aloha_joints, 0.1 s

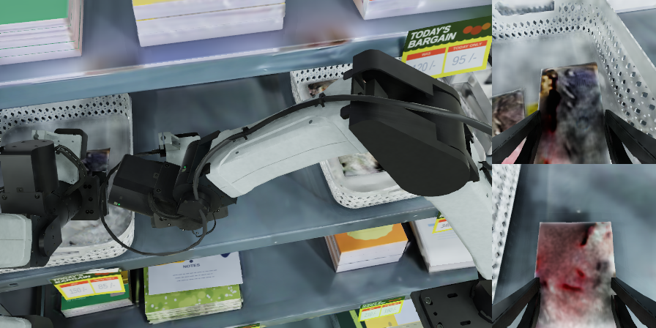R joints 69 127 87 -32 35 63, 257 97 28, 63 3 -78, 2 -100 -3, 68. L joints -9 74 12 24 2 2, 304 256 50, 78 -16 -61, -20 -98 0, 66. Camera -205 86 695, 60 -12 -79, -19 -98 0
[-0.157, 1.289, 0.215, 0.420, 0.038, 0.027, 0.68, 1.205, 2.219, 1.522, -0.559, 0.612, 1.103, 0.70]

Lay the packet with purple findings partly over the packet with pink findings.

[-0.157, 1.289, 0.215, 0.420, 0.038, 0.027, 0.65, 1.205, 2.254, 1.527, -0.584, 0.624, 1.122, 0.65]
